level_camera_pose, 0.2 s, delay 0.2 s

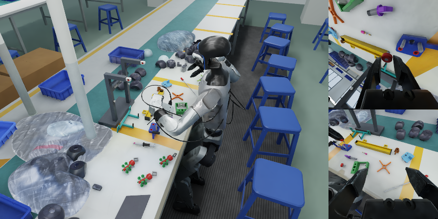R 162 717 1254, -80 60 -10, -8 6 100, 82. L -49 805 964, -7 88 47, -19 45 -87, 23. Camera 893, 0 63 78, 100 0 0
R540679563420560490492506600082 L488701491493588547481545413023

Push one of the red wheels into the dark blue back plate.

L484711488487593534456525414000
